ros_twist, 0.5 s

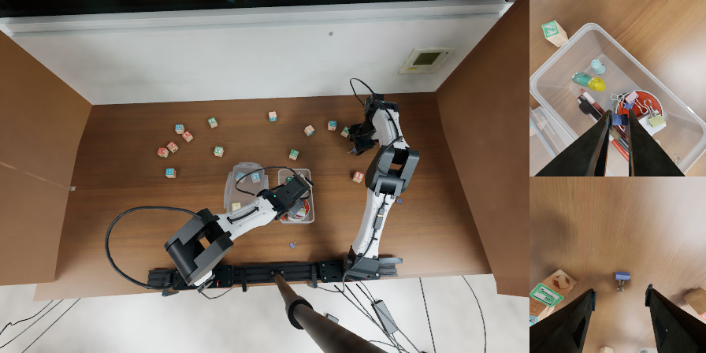R 476 -358 35, 1 3 -100, -98 -18 -2, 59. L 252 -79 74, 34 -36 -87, -73 -68 -1, 18. Camera 15 41 918, 36 -2 -93, -5 -100 0

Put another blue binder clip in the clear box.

right_twist: {linear: {x: 0.000, y: 0.000, z: -0.026}, angular: {x: 0.00, y: 0.02, z: 0.00}}
right_gripper: {position: 0.060}
left_twist: {linear: {x: -0.001, y: 0.000, z: -0.024}, angular: {x: 0.00, y: 0.00, z: -0.01}}
left_gripper: {position: 0.003}
